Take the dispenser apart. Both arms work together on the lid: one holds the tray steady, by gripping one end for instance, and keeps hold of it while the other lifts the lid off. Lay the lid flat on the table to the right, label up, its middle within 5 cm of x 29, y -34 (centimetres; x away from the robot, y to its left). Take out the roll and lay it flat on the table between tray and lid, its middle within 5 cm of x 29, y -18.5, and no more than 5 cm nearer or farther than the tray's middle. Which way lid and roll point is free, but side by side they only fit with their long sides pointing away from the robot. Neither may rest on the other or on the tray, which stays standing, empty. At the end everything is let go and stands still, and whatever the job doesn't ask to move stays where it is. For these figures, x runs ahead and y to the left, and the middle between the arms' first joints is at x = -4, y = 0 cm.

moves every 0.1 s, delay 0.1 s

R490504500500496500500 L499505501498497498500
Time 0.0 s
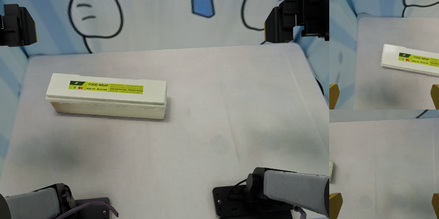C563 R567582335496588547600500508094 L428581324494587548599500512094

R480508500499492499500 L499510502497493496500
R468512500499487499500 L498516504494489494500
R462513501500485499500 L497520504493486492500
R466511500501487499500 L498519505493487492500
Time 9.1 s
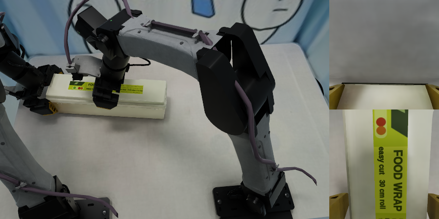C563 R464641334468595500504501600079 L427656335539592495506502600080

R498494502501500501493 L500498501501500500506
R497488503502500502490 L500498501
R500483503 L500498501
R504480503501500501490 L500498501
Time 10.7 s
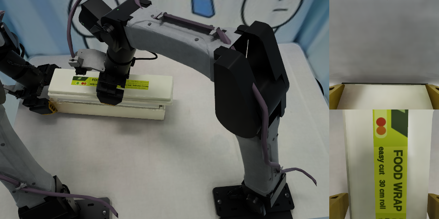C563 R468634334469595501505501600079 L427655335538593496507502600080

R500492501 L504500500
R499492501 L504500500
R498492502 L504500500
R497493501 L504500500
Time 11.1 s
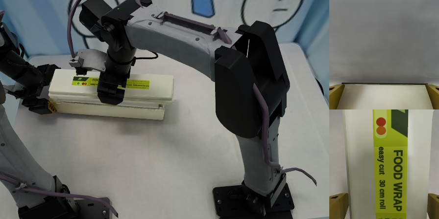C563 R469634334469595501504501600079 L426655335537593495507502600080

R498494500 L504500500
R499497500 L504500500
L504500501
L503500501
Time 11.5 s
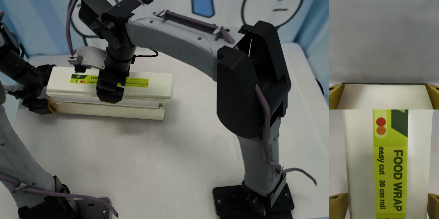C563 R468632334468595501504500600079 L426655335537593495507502600080

L503500501
L502500501
R511501501500504500490 L502500501
R522501503500509500490
R536503504499514500490
R543507504498518499490
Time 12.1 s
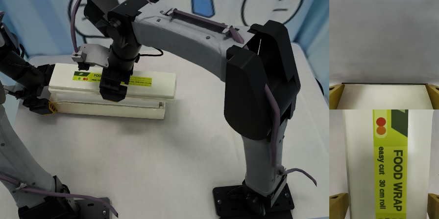C563 R471630335466594503507499600079 L427655335538592496506502600080

R542511503498518497490
R542513503498519497490
R544513503498520497490
R544513503498519496490
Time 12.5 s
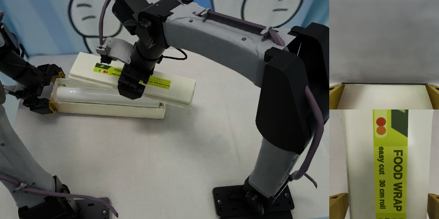C563 R484629337465593509524500597079 L427655336538592496506501600080

R545512504498520496490
R545513505499520497490
R544514504499520497490
R545514504498520497490
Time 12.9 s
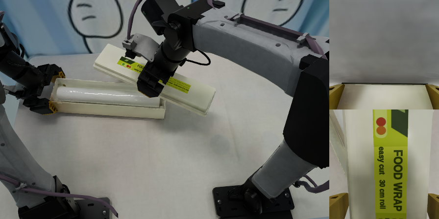C563 R498629339468593515543500590079 L427655336538592496506501600080

R546514503498520496490
R544515503498519496490
R545515503498519497490
R546515503498520497490
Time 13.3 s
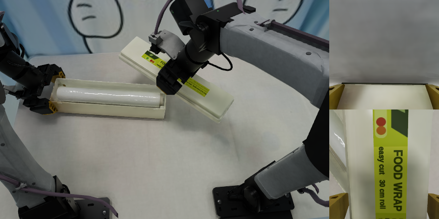C563 R512629341471593521559500580079 L427655336538592496506501600080

R545515502497519497490
R544516502498519497490
R545518502497518497490
R547520501497519497490
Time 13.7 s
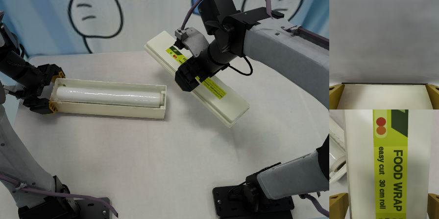C563 R526630343475593527574500567079 L427655336538592496506501600080

R532518500497513497490
R531520499497512497490
R536522500497513497490
R545524499496516497490
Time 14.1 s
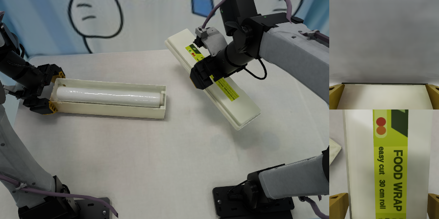C563 R537631345480593530583500556079 L427655336538592496506501600080

R534521497496513497490
R533522497497512497490
R536524499497512498490
R543527498496515498490
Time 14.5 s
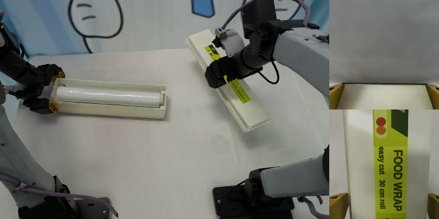C563 R549634347485593533590500543079 L427655336538592496506501600080

R532525496496511498490
R530528495495510498490
R533531496494510499490
R540535496494512499490
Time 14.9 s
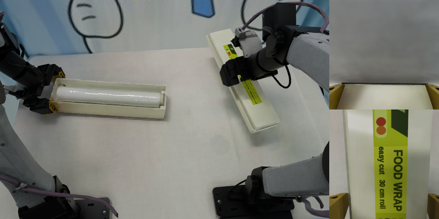C563 R561636349490592537595499530079 L427655336538592496506501600080

R530534494493509499490
R526535492492508500490
R525534493493507500490
R526535493493508500490
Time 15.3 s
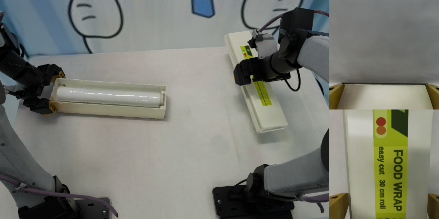C563 R572640350495592538598498518079 L427655336538592496506501600080

R519533491493506500490
R512534491493504501490
R508534490493503501490
R505535489492502501490
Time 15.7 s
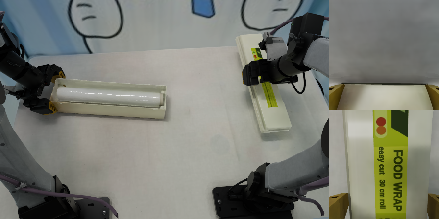C563 R579644352498592539599498511079 L427655336538592496506501600080

R502532488493501501490
R501531489493501501490
R500531488493501501490
R499532488493501501490
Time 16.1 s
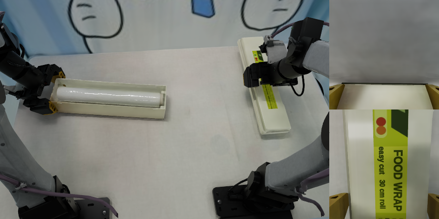C563 R581647352498592538600498510079 L427655336538592496506501600080

R498532487493500501490
R498530487493500501490
R498527487493500501490
R498524487493500501490
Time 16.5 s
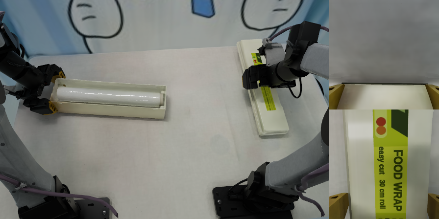C563 R581650352498592538600498510079 L427655336538592496506501600080

R498523488493501501490
R498523488493501501490
R498519489494501501490
R500510494497501500490
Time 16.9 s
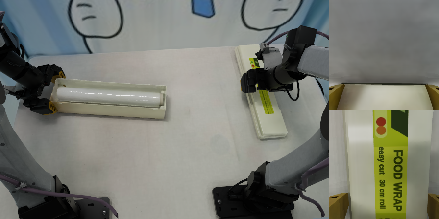C563 R580654350497594534600500510079 L427655336538592496506501600080

R501503498
R501502499
R501502499
hold
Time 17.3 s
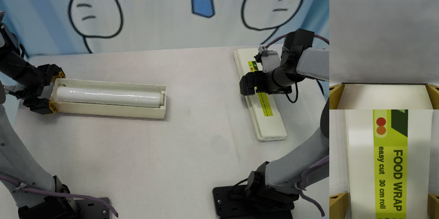C563 R580655349497594533600500510079 L427655336538592496506501600080

hold
hold
hold
hold
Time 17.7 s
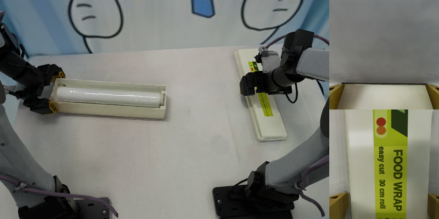C563 R581656349498594533600499509079 L427655336538592496506501600080

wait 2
R499500500500499500516 L500500500500500500514
R500500500500499500516 L500500500500500500514
R500500500500500500511 L500500500500500500508
hold
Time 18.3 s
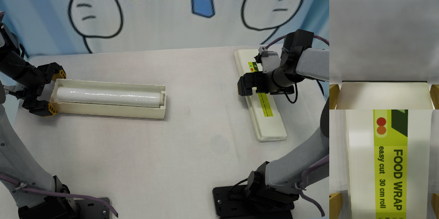C563 R581656349498594533600499509093 L427655336539592496506501600093

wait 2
R500488500 L495495500
R500476500 L489491500
R489465502500496499500 L489485501
R481453511505492497500 L489482500
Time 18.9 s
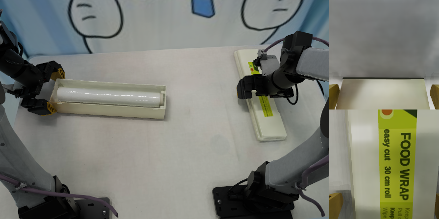C563 R580656345496596526600502509093 L426654336539592497506501600093

R480453514507491496500 L492484499
R472464510506488497460 L494476499
R466473506504486496460 L495467499
R463478504502485496468 L495462501
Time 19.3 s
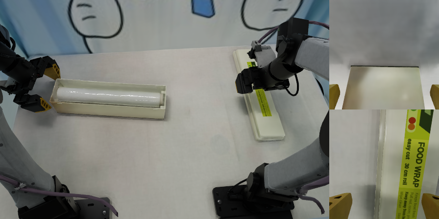C563 R572647345495596526598500519063 L424648336540591494505504600093

R461477505503484496487 L496457502503501506500
R461476506503484496494 L498452501504501509500
R462475505504485496500 L498450501504501512500
R461475505504485497500 L498457501504501512500
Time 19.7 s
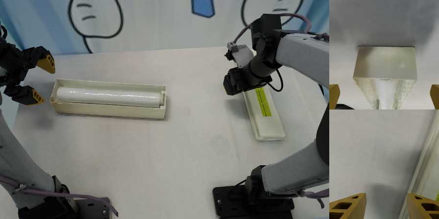C563 R558646343494598521593498537041 L424637336538592494506504600093

R460476504503485497500 L500466500503500512500
R461476505503485497500 L500473497501500510500
R460478504503485497500 L499479496501499508500
R459482503501485497500 L498483497502499507500
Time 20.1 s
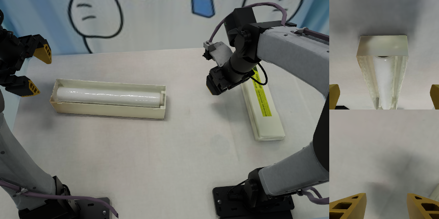C563 R545641342493598519585496553041 L425629337532595496507503600093

R460485502500486497500 L498486497501500505500
R459487502500486497500 L498488497501500505500
R458486501500485498500 L499488497502500504500
R458486501500485498500 L499489497502500504500
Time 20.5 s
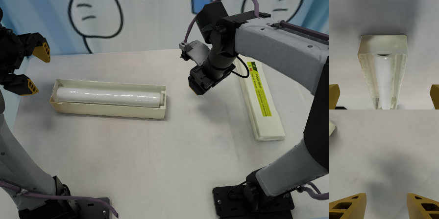C563 R531639341493599515574495567041 L424628337530595496506503600093

R458487501500485498500 L499490498501500503500
R456489500500485498500 L500494498
R457490500500485498500
R456491499500484498500
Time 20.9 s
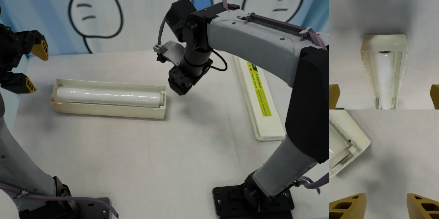C563 R517638340494599511562495578041 L424626336527596497506502600093

R456492499500484498500
R455492499499484498500
R455494498499484498500
R454495499500484498500
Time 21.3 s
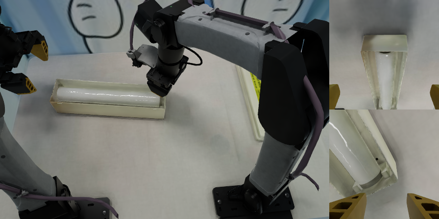C563 R503638338496600507548496588041 L424626336527596496506502600093

R453496497499483498500
R468495499500488499500
R468496499500488500500
R465496498499487499500
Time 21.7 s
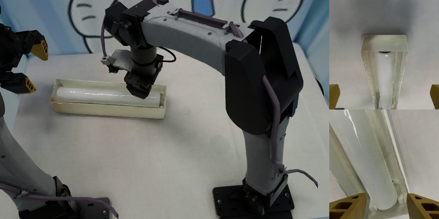C563 R491639337498600504534497594041 L424625336527596497506502600093

R455497497499485499500
R466498496500488500500
R470498497500489500500
R473495498500490500500
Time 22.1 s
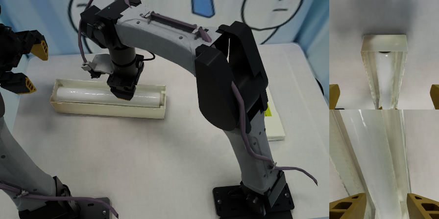C563 R480640336500600502522498598041 L424625336527596497506502600093

R471496499500490500500
R474498496499490500500
R478498497499491500500
R483496498500494501500
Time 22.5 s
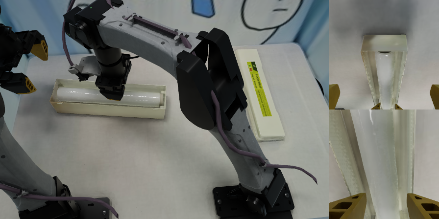C563 R473641335502600500513499599041 L424625336527596497506502600093

R485496498500495501500
R487495497500495501500
R486496497500495501500
R487497496499494501500
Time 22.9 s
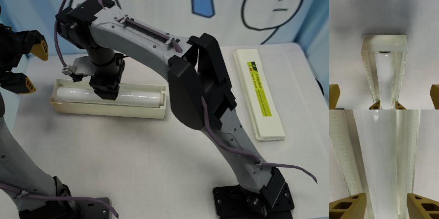C563 R469641336502600500509500600041 L424625336527596497506502600093

R486497496499494501500
R488497496499495501500
R490497497500496501500
R493497496
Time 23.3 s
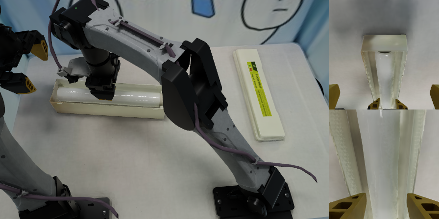C563 R467641335502600500506500600041 L424625336527596497506502600093

R495496496
R496496497
R496496497
R496496497
